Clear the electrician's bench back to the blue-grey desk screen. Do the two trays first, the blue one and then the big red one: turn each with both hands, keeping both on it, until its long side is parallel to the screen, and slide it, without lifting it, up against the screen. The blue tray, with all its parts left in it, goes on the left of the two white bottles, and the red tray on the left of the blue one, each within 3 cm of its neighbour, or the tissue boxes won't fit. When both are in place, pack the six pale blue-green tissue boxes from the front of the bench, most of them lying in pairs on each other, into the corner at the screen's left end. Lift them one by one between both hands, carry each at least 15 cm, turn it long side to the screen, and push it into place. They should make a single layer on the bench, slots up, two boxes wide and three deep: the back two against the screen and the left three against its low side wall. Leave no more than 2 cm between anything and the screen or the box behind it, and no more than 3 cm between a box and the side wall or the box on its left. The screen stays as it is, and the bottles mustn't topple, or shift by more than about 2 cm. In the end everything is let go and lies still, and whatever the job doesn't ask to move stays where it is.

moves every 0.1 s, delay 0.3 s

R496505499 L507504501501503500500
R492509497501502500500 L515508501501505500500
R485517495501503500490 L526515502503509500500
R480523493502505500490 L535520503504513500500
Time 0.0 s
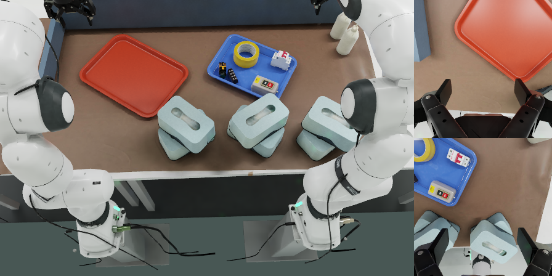C564 R605699460504600493600496501088e607654349 L394712459501600495600500510088e401655344

R476526491503506501484 L540523502504515500500
R474527487504506501494 L542523499505516500500
R474525484504507501488 L542522497505516500500
R474525482504507501494 L540521496506516500500
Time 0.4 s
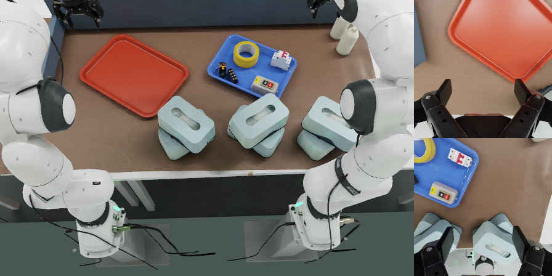C564 R602704460504600493600495499077e607654348 L401716461501600496600499503088e402655344

R474524481504507502487 L540520495506516500500
R474525482504507502493 L539519495506517499500
R474525482504507502488 L539519494505517499500
R473525482504507502494 L539519495505516499500
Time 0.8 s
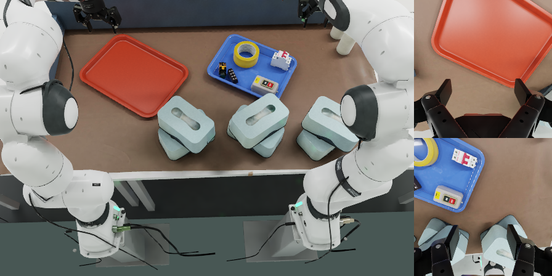C564 R594713458505600494600495493064e606653345 L415724463501600500599499486088e404655343

R473525483504507503488 L540520495505516499500
R473525483504507503493 L541520496505516498500
R474524483504507503488 L541520497505516498500
R474524483504507503493 L541520498505516497500
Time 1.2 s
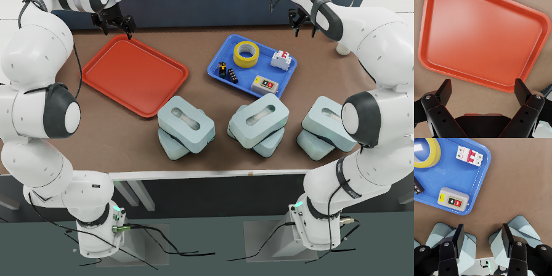C564 R588720456505600496599494488052e605653341 L425730463501600503596500473088e405655343

R474524483504507503488 L542521499505516497500
R474524483504507502494 L542522500505516497500
R474524483504507502491 L543524502504516497500
R474523483504507502500 L544524503504516497500
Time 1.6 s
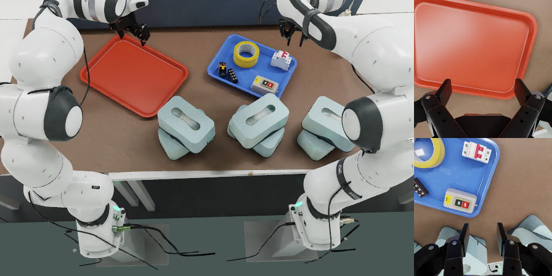C564 R581728453505600497598495483039e605652339 L437736463503600507591500459088e407655342

R474523484505507502500 L544524504503516496500
R475523484505507503500 L545524504503517496500
R475523484504507503500 L544524504503517496500
R476522484504507502500 L544524504504516496500
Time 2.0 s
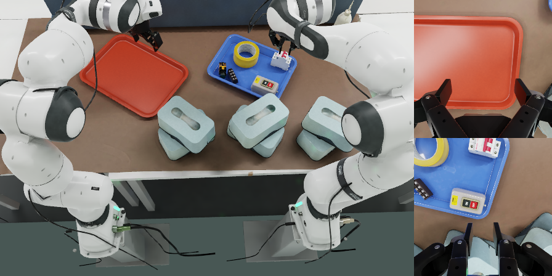C564 R574736451505600499597495478030e604652338 L449742464506599511584501445088e409656344

R476522484504507502500 L545524504504516496500
R475522485504507502500 L545524503503516496500
R476523485504507502500 L545523503503516496500
R476523486504507502500 L545523504503516495500
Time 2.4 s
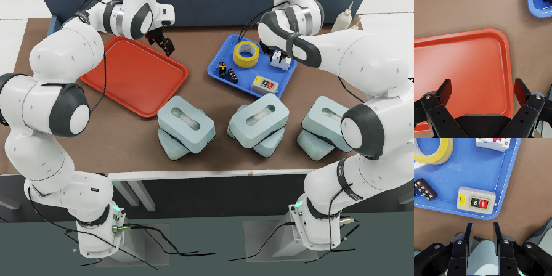C564 R567744448505600501596496472030e603652337 L462749465510599512574500433088e410657348

R476524487504507502500 L546522505503516495500
R476524488504507501500 L546522506503516495500
R476525489503507501500 L547521507502516495500
R476526491503507501500 L549520509502516495500
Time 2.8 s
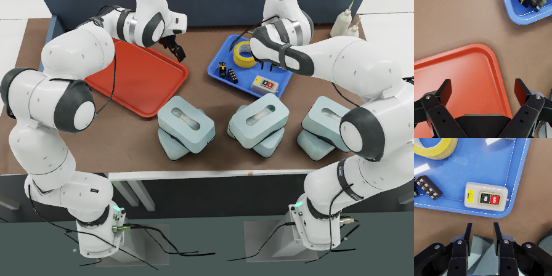C564 R560751445504600504594497467030e602652336 L474756465515598513563501423088e413659353

R476527493503507500500 L550520510502516495500
R478527495503506500500 L548519511502515494500
R484522497503505499500 L538514510502512495500
R487519499503504499500 L533512510502510495500
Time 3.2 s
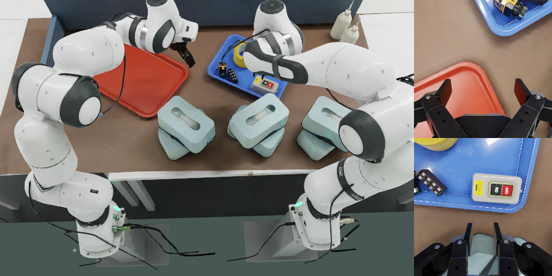C564 R553758441504600505592499461030e601652336 L485763465520597512551500414088e415662359

R489516500503504499500 L530509509501509496500
R490515500503503499500 L529507508501509496500
R491513500503503499500 L527506507501508496500
R493511500503502499500 L523505507501506497500
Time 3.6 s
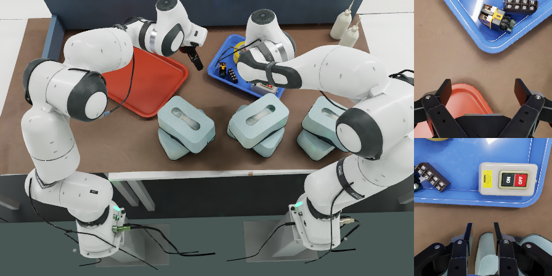C564 R547764439503600506590500457030e599653339 L495769466524596511540500408088e418666365

R494509501503502499500 L520504507501505497500
R495508501503502499500 L519503507501505497500
R495508501503502499500 L518503507502505497500
R495509501503502499500 L518503506502505497500
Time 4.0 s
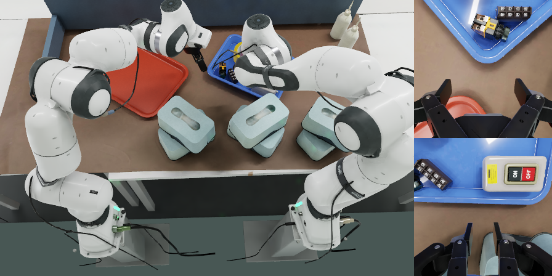C564 R544767438504600507589500455030e599653340 L500771467526596509535499406088e419669368

R495509501503501499500 L518504506501505497500
R495508502502501499500 L517503506501504497500
R497507502 L515501506501503498500
R498505503 L512500506501502498500
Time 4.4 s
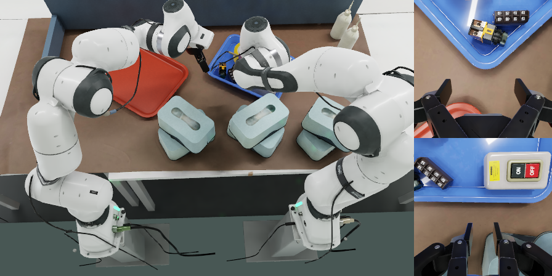C564 R543768437504600507589500454030e598653341 L502772467527596509532500405088e420670369

R499503503 L511499506501502498500
R499503504503501499500 L509498506
R499502504503501499500 L509498506
R499503502 L508499505
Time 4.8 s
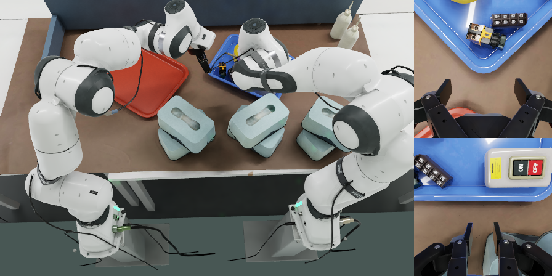C564 R543770437504600507588500453030e598653341 L504773467528596508531499405088e420671370

R499502501 L506500503
L503501502
hold
hold
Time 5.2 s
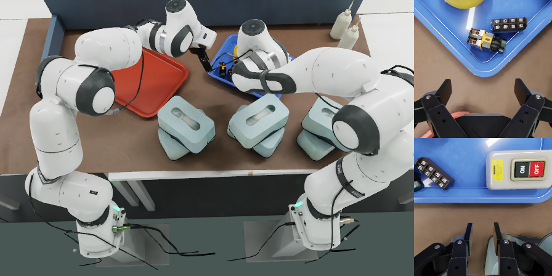C564 R542770438505599509588500453030e598653342 L505772468529595509529500404088e420671371

L498499500
L498499500
hold
hold
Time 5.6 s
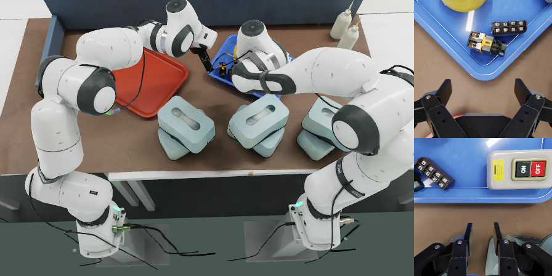C564 R542770438505599509588500453030e598653342 L506773469530595509529500404088e421672372

hold
hold
L499499499
L499499499
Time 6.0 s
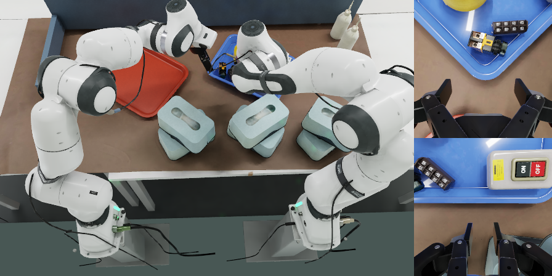C564 R542770438505599509588500453030e598653342 L506773469530595509529500404088e421672372

L499499499
L499499499
L499499499
L499499499
L499499499
L499499499
L499499499
R501508500 L499507499
R501517500 L499516499
R501530499 L499530498
R500541500 L500543498
R499547501 L502551499
R499549502 L503554500
R501540507 L507545502
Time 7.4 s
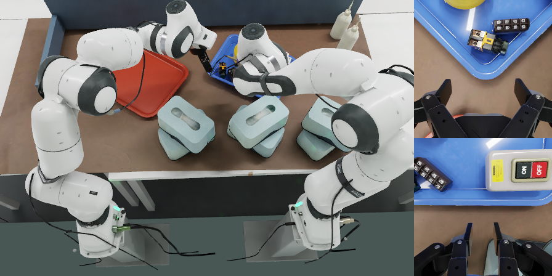C564 R543774438505599510588500453030e597654343 L506775469529595509529500404088e421673372

R504531511 L511536504
R509519514499500500500 L515523504
R512510516499499500500 L518514505501500500500
R517504515500497500500 L520509505502498500500
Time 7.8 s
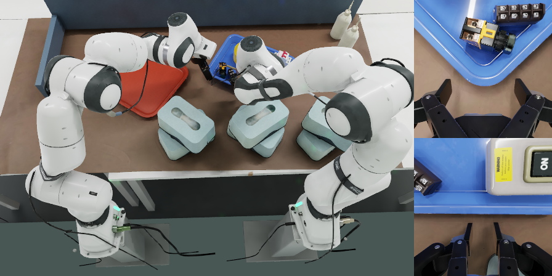C564 R543787438505599510588500453030e596656350 L506788468530595508530499405088e423676376

R520501514500495500500 L521508504502496499500
R525501513500493500500 L522510502501493499500
R530501513500493500500 L526511499501493499500
R534500512500492500500 L529512497501492498500
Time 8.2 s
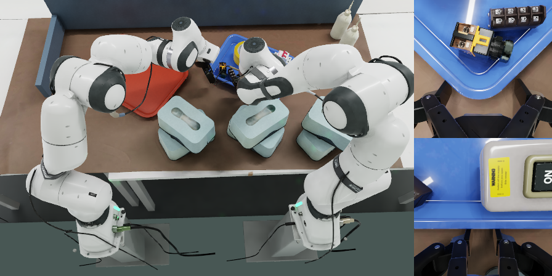C564 R546790440505599510588500453030e596657354 L510791467531595509529499404088e425679377

R536499510500492501500 L531512497501492498500
R537498509500491501500 L533511497501491498500
R536496507500491501500 L533510498501491498500
R536494506500492501500 L534508499502491498500
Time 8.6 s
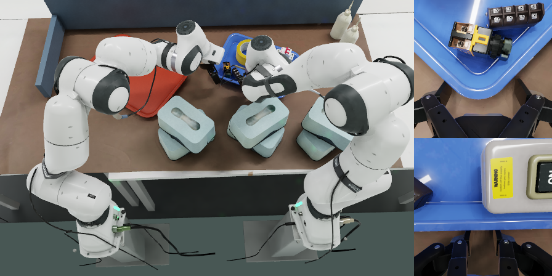C564 R555791443505599510592499460030e598657355 L516792466532594512536500407088e428679377

R535493505500492502500 L535508499502491497500
R535492504500492502500 L535508501502491497500
R534492504500492502500 L535507502502491497500
R534492504500492502500 L535507503502491497500
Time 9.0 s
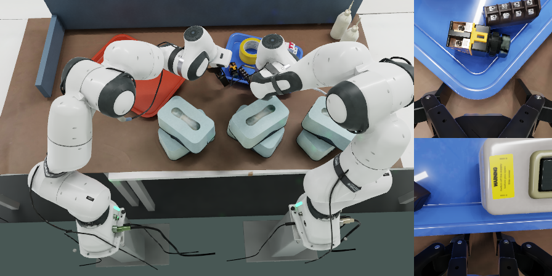C564 R563793446505599510594498467030e599657355 L523792464533593515543500410088e432681376

R533492505500492503500 L536507504502491497500
R532492506500493503500 L536507505502491497500
R532492507500493503500 L537507506502491497500
R531492508501493502500 L537507507502492497500
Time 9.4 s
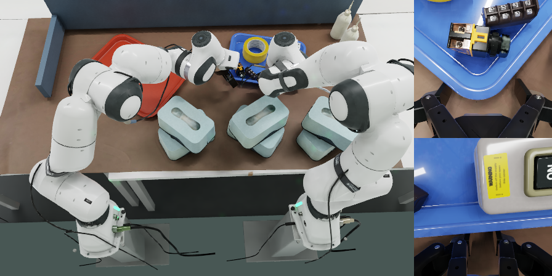C564 R573793448505599510597498475030e601656355 L531792463534592519550500413088e436682375

R531492509501492502500 L538508507503492497500
R531492510501492503500 L538509508503492497500
R530493511500492503500 L538509509503491497500
R530493513500493503500 L538510509503492497500
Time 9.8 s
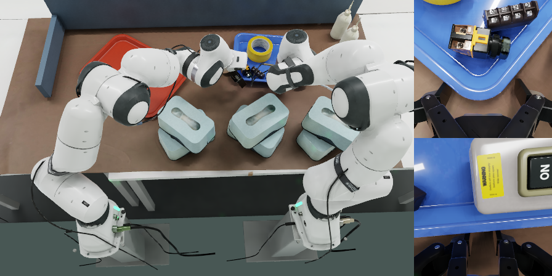C564 R584792451504599510599497483030e603656355 L539792463535591524557500418088e442685374

R529493515500493503500 L538510510503492497500
R527494517500493503500 L538510511503492497500
R526495519500493503500 L538511512503492497500
R525496521500493503500 L538511512503492497500
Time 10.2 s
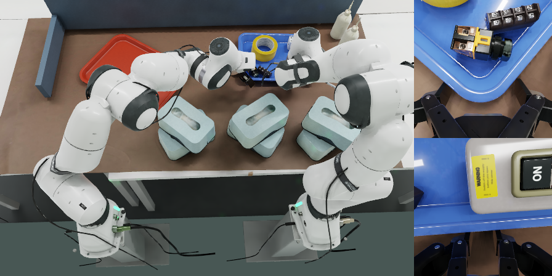C564 R592792453503599510599498490030e605656355 L546792464535590527562500422088e447689373

R525498523499492503500 L538511513503492497500
R523501526499493503500 L536511515503492497500
R522502528499494503500 L533511518503493498500
R518503530498496503500 L529511524503495498500
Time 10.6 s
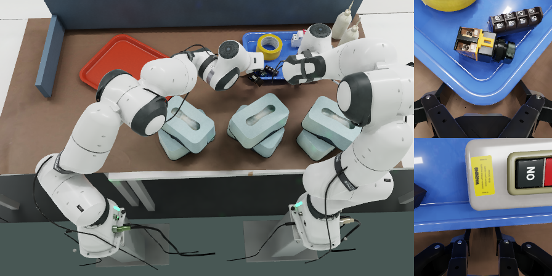C564 R601790457503599512600498497030e607657356 L555792465535588532568499426088e452694372

R514503532498497503500 L525510530503496498500
R511502533498498503500 L522510535503497498500
R509502531498499503500 L519509536503497498500
R506502525498499503500 L514509531502497498500
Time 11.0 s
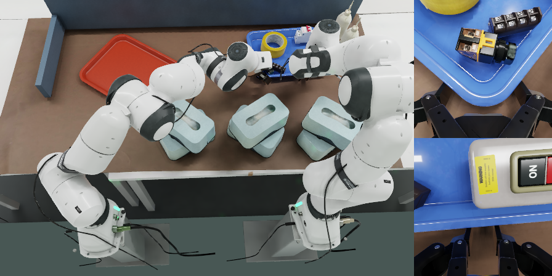C564 R608790462503599512600497502030e609658359 L562792469536586535571499430088e457701372

R505502522498499503500 L512508529502497498500
R505502519497499503500 L509507527502498499500
R504502517497499503500 L507506525
R504502515497499503500 L506505524
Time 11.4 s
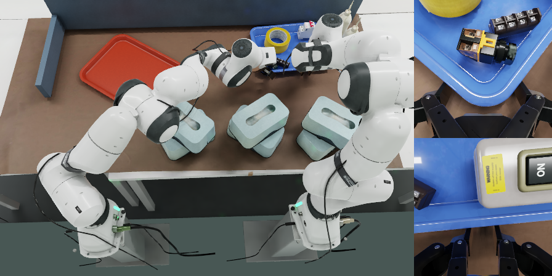C564 R611790469503599513600497502030e610660364 L567792475537585538571500430088e459709374

R502502513498499503500 L504506522501498499500
R502501513498499503500 L503505522502498498500
R503501514498499503500 L503504522502498498500
R503501515498499503500 L502504521502498498500
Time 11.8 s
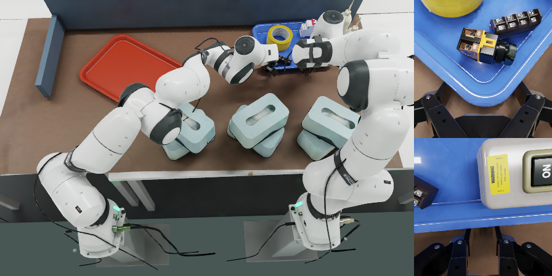C564 R613790472503599512600497502030e610661366 L569792479537585538572500430088e460716376

R503501515498499503500 L502504521502498498500
R502500514499499503500 L501504519
R501500513499499503500 L499504517
R501500512499499503500 L498505515
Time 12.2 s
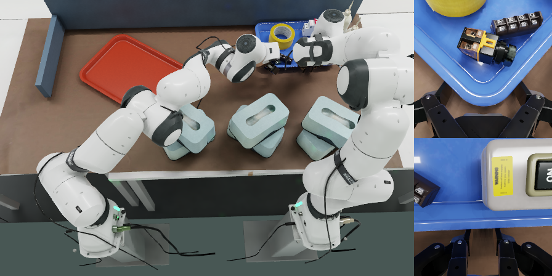C564 R614791473503599511600497502030e611662367 L571792481537584539572500431088e461721377

R500500511499499503500 L497505513
R500500511499499503500 L496505513
R499500511500499503500 L496505512
R499500511 L496504512
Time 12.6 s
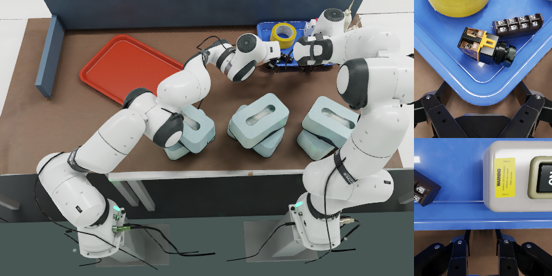C564 R614791474502599511600497502030e611662368 L572791483538584540572500431088e461724377

R499499511 L495503511
R499499511 L495501511
R499499511 L494500510
R499499511 L494499509
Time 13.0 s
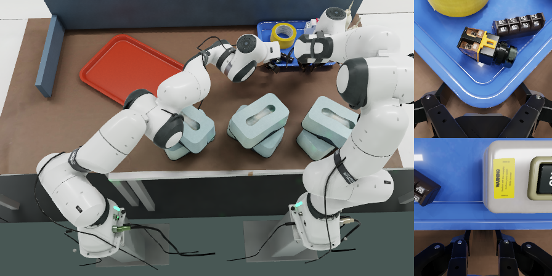C564 R614791474501600510600499503030e611662368 L572793483538583540572500431088e461726378

R499499511 L494498509
R499499511 L494497509
R499499511 L494497509
R499498505 L488497503
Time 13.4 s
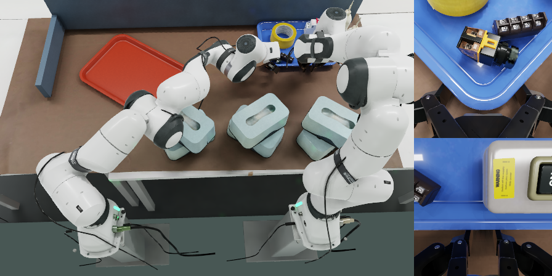C564 R614791474501600510600499503030e611662368 L572793483539583540572500431088e461728378

R499497499 L482496497
R499493491 L475491489
R500488484 L467486481
R497479480 L462477477498498502500
R495469477 L460469475497498503500
R484466474501497501500 L455468477496497504500
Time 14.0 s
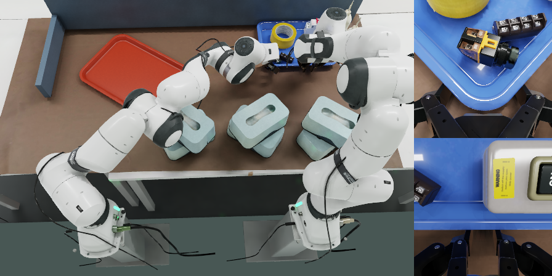C564 R614791474500600510600499503030e611662368 L572793484541581542572500430088e460724378

R474466472500496501500 L451470481496497504500
R460472471500494501500 L444480483495497505493
R451478470499493501500 L441490483494498505493
R448483469499493501500 L440495482494499505493
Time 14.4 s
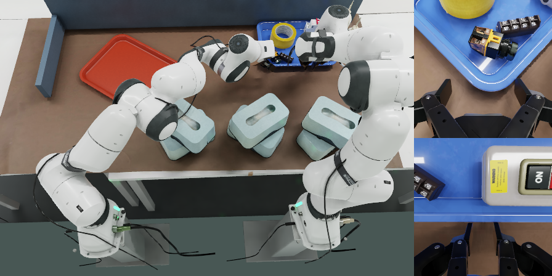C564 R614785473500599512600499504030e610660364 L566786482540581542572500431088e457709377

R448485469499494501500 L441499481494500505494
R450485470499495501500 L442499480494500505495
R452485470499496501500 L444500479494500505495
R452485470499496501506 L444500478494501504496
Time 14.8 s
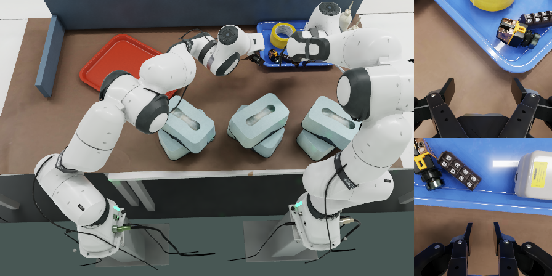C564 R601779470499599513599499512030e607658359 L552781484536584541575500434081e451698376

R452484470499496500506 L445500477494501504500
R453485470500497500505 L445500477494501504495
R454484470500497500500 L445499476494500503495
R455485471500496500500 L445499476494500503495
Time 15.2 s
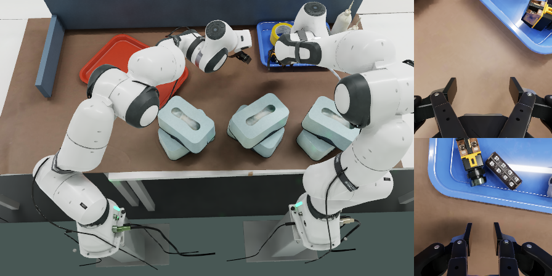C564 R584775467497599514598500521036e604656355 L537781485532587539576501435072e444690376

R457485471499496500500 L446499475494500503500
R457486471499496499500 L445500475493500503495
R456487472499496499500 L445500474493500503495
R456488474499496499500 L446500474493500503495
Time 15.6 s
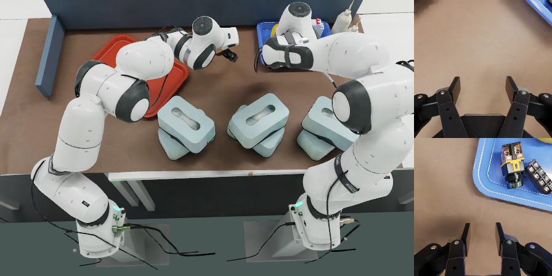C564 R571772465495599516596500526036e602656352 L525781487529588537577502436067e439685376

R456490476499496499505 L446500473493500503495
R457492477500496499505 L447500473493500503495
R457495479500496499505 L448500472492501503500
R457497480500496499500 L448500472492501503495
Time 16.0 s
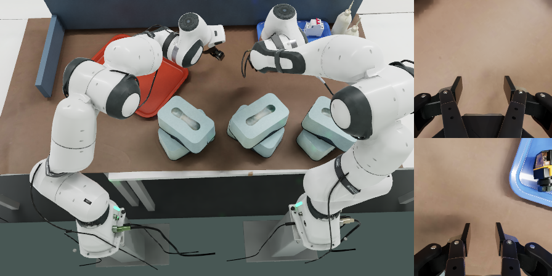C564 R556769460494599516594501533036e600655350 L511781488526590535577502437062e433681376

R457498482500495498500 L448499473492500503500
R456500484500495498500 L449499473493500503500
R455502487500495498500 L449499473493500503495
R455504488500495498500 L450500472493500503495
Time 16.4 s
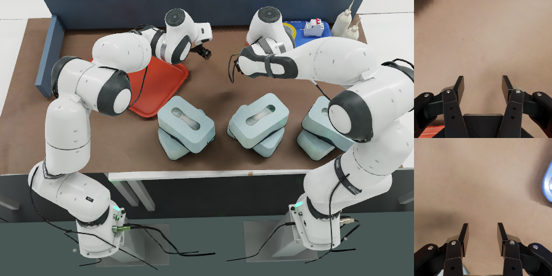C564 R542768455491598516592502539040e598655349 L497781489523592532578502437055e427677375

R455505489500495497500 L451500472493500502495
R455505490500495497500 L451500472493500502500
R454505490500495498500 L451500472493500502500
R454505490500495498500 L452500472493500502500
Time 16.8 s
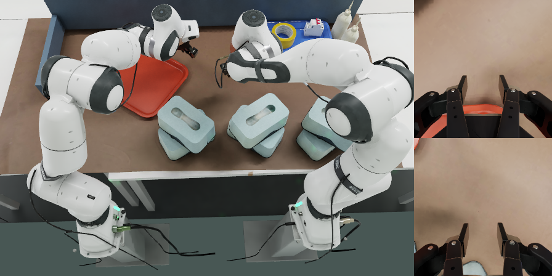C564 R528766451489598517589502545040e596656350 L483781490520594529579503439048e423674374

R454505490500495497500 L453499472493500502500
R454504490500495497500 L453499472493500502500
R454504489500495497500 L454499472493500502500
R453504490501495498500 L453499472493500502500
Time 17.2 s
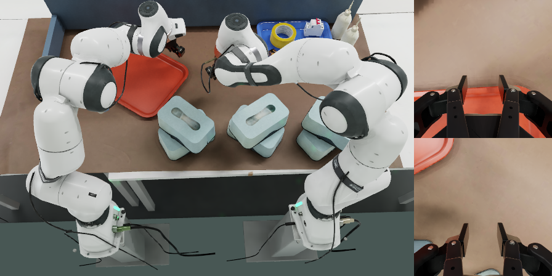C564 R514767449487598517586502551040e593658354 L469781490517595526580503440048e418672373

R453504490501495498500 L453500473493500501500
R454505490501495497500 L454500473493500501500
R454505490500495497500 L454500473493499501500
R453505490500495497500 L454500473493499502500
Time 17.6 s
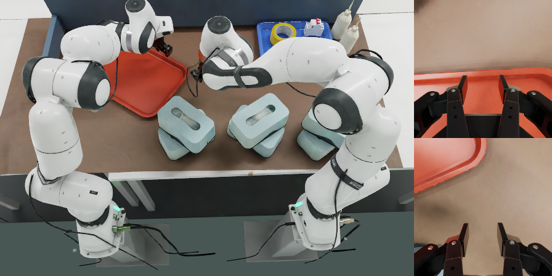C564 R499767446485597517582502557040e589660359 L455781491514596523580503440048e414671373

R453504490501495498500 L456499474493499502500
R452504491501495498500 L456499474494500501500
R452504490501495498500 L457499475494500501500
R452504490501495497500 L457499476494500501500
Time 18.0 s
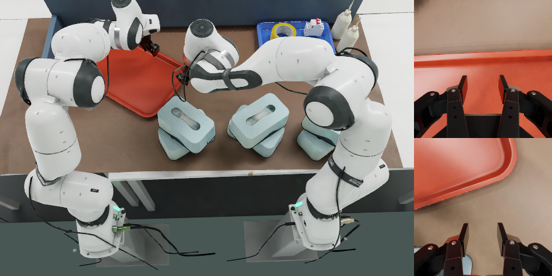C564 R485767443484597517578502563040e584664363 L441781491511598519581503442048e411670373

R451504490501495497500 L458499476493500501500
R450505490501495498500 L459498477493500501500
R450505491501495498500 L460497479493500501500
R451506491501495498500 L460497481494500501500
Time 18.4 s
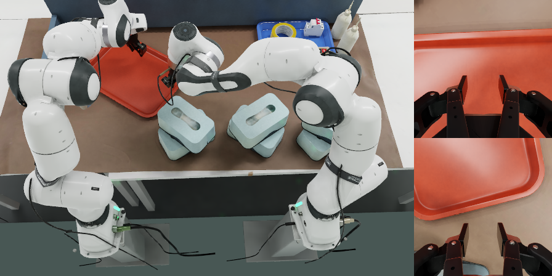C564 R471767440482597517573502568040e578668367 L427782491508598516582503443048e407670372

R451507492502495498500 L460497483494500501500
R458507493502496498500 L467498483494500500500
R459511493502496498500 L468499484494500500500
R459514493502496498500 L468500486494500500500
